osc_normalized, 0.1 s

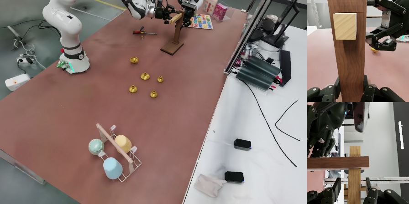R 484 81 264, 95 30 0, 1 -1 100, 49. L 496 120 166, -12 -94 -31, -99 13 0, 42. Camera 848 -1136 859, -22 56 -80, 89 45 7

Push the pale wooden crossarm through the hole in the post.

[-0.031, -0.010, 0.001, 0.000, 0.000, 0.000, -0.11, 0.000, 0.000, 0.000, 0.000, 0.000, 0.000, 0.98]
